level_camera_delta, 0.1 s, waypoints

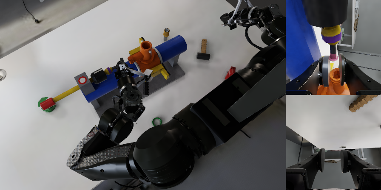R 369 695 651, -35 64 69, -89 -1 -45, 35. L -77 634 368, -25 36 90, -8 -93 35, 15. Camera 852, 0 93 37, 100 0 0

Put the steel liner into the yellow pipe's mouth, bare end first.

R500500500500500500499 L494496496505499491485
